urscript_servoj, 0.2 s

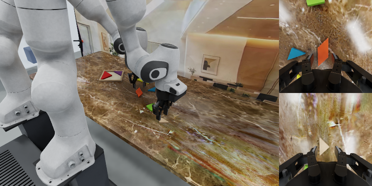R joints -36 4 9 -157 -2 161 25, 352 -399 53, -1 0 -100, -100 10 1, 47. L joints -22 32 -15 -112 12 142 35, 496 -147 55, -1 0 -100, -83 56 1, 49. Camera -206 -698 578, 66 52 -54, 62 -79 0
servoj([-0.6215, 0.0720, 0.1484, -2.7379, -0.0376, 2.8016, 0.4430]) # right
rq_move(115) # right
servoj([-0.3903, 0.5533, -0.2547, -1.9477, 0.2125, 2.4731, 0.6063]) # left
rq_move(109) # left

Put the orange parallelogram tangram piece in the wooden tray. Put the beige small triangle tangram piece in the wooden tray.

servoj([-0.6213, 0.0709, 0.1472, -2.7393, -0.0383, 2.8055, 0.4469]) # right
servoj([-0.3905, 0.5533, -0.2543, -1.9477, 0.2160, 2.4730, 0.6028]) # left
